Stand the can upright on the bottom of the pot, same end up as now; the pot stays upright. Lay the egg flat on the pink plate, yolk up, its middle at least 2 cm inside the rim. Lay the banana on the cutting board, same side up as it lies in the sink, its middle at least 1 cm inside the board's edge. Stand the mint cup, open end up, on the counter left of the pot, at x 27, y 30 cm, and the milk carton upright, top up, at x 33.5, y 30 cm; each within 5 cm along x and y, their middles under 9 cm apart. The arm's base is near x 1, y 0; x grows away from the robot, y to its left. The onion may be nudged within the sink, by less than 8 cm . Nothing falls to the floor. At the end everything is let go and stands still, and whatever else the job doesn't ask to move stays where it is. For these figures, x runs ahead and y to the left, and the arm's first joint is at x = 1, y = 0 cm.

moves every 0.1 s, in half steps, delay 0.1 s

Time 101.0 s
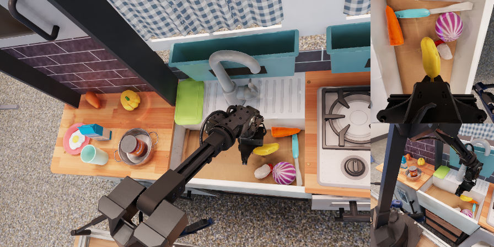C562 R469673291485598487510515598006

hold
hold
R479488507501484498495
R459476515504466497495
R443472521506458496495
R439466523506456496495
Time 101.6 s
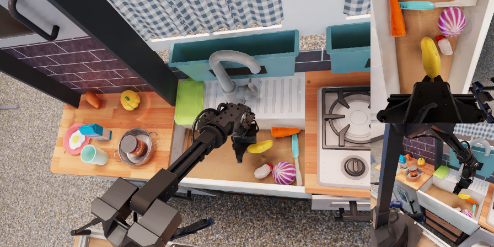C562 R463671293489598485496514599006

R442464527508456497495
R442462531509456496495
R443466530509456496495
R440470526506456496495
R441472529508458497495
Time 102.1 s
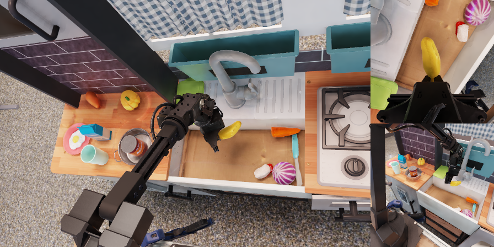C562 R449664298496599485462512592006

R440476531508456497495
R440486531506456496495
R437494531504456497495
R436500535506456496495
R436502540510458498495
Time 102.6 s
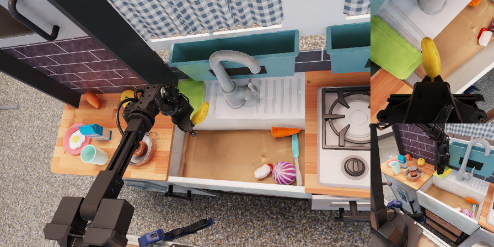C562 R435659305504600491432509573006

R446528533507468499495
R460550527505476498495
R479552512501488498495
R491544500
R499524502
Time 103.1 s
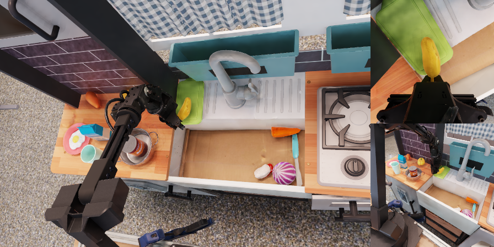C562 R427668309506600493422509561006

R499510502
R499504502500498500515
R500504504502498501515
R500504504502498501511
R498502504
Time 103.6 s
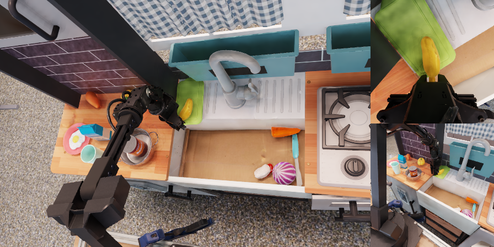C562 R427669309506600493422509561020

R503468504502500501500
R510436503504502502500
R502426474499502502533
R493420452499500502533
R490420439500498500520
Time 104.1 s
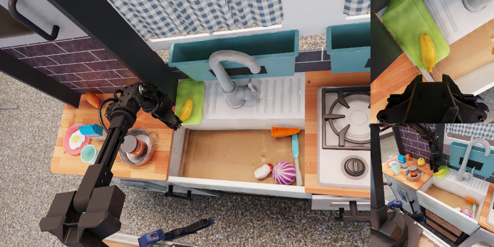C562 R427658306506600494421509561049

R494422435
R495448460
R496478485
R498496495
R498500495
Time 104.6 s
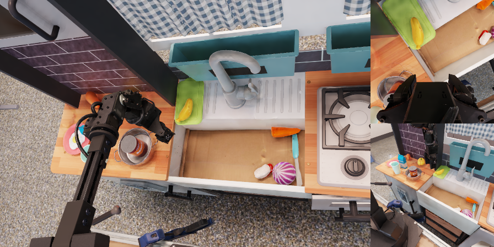C562 R427647298506600496421507561052

R498500495
hold
hold
hold
hold
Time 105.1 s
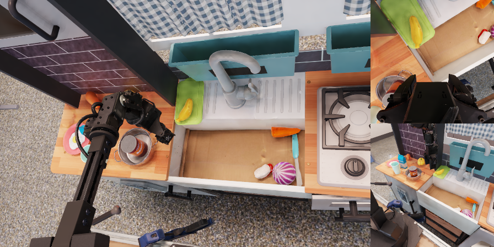C562 R427647298506600494421508561052

hold
hold
hold
hold
hold
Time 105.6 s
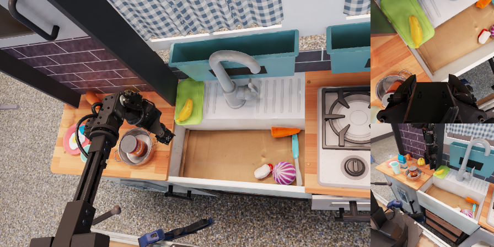C562 R427647298506600494421508561052

hold
hold
hold
hold
hold
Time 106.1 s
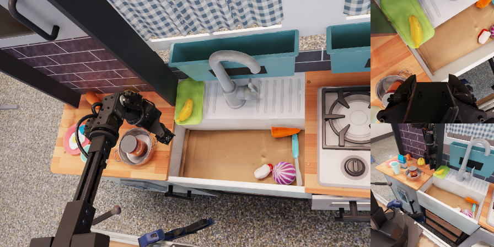C562 R427647298506600494421508561052

done
